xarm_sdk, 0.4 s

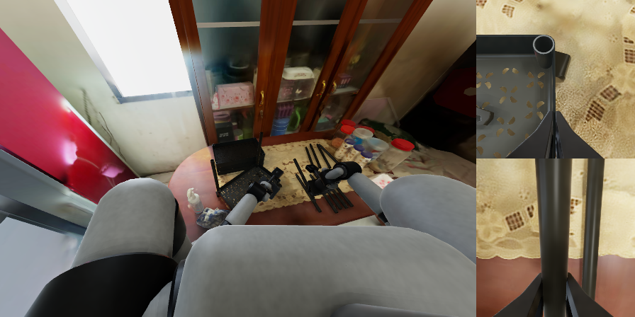R 419 -304 88, 21 7 -97, 21 -98 -2, 15. L 456 -123 68, 46 -53 -71, -75 -66 0, 2. Base. Camera 65 60 691, 70 1 -72, 1 -100 0
right.set_servo_cartesian([418.8, -304.4, 87.8, -178.8, -12.9, 12.1])
right.set_gripper_position(143)
left.set_servo_cartesian([456.2, -123.0, 67.7, 179.9, -44.7, -48.8])
left.set_gripper_position(17)
base.move(0.0, 0.0, 0.0)

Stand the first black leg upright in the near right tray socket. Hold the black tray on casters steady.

right.set_servo_cartesian([427.8, -291.7, 113.1, -177.7, -29.2, 15.6])
right.set_gripper_position(0)
left.set_servo_cartesian([456.4, -122.8, 67.7, 180.0, -44.7, -48.9])
left.set_gripper_position(0)
